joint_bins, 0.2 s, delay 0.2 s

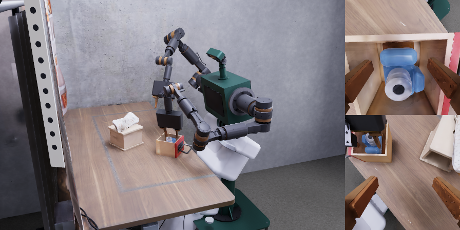R joints 57 89 132 86 -33 34 1, 408 -31 216, 33 35 -88, 75 -67 1, 61. L joints -9 88 -26 -83 -94 108 49, 400 125 96, -15 -15 -98, -74 67 1, 59. Camera 963 1674 817, -32 -88 -34, -94 34 0

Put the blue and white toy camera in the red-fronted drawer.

128 128 128 128 128 128 128 212 123 130 126 132 125 131 128 209
